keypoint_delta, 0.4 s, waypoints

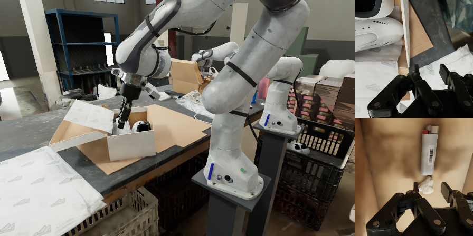R 158 503 1844, -20 98 -5, -71 -18 -68, 46. L -218 342 745, -33 94 -8, 24 0 -97, 42. Camera 540, 0 39 92, 100 -1 0

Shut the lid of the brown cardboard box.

R528438473497498498503501505 L500500500498500504501500496
